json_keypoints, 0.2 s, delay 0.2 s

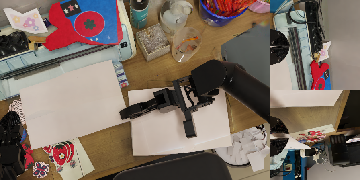R 270 16 66, 2 96 -26, 14 26 96, 9. L 332 291 253, 82 -17 -55, -21 -98 0, 0. Camera 150 23 1172, 16 -5 -98, -31 -95 0
{"right": {"points": [268.5, -99.6, 97.7, 268.5, 12.5, 52.3, 272.4, 20.0, 80.2]}, "left": {"points": [234.1, 311.5, 318.6, 330.2, 280.9, 252.9, 334.4, 300.5, 252.9]}}

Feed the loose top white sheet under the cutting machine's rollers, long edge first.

{"right": {"points": [280.6, -99.1, 96.2, 280.6, 14.1, 55.1, 283.1, 19.3, 74.3]}, "left": {"points": [234.1, 311.3, 318.9, 330.3, 280.8, 253.1, 334.5, 300.3, 253.2]}}
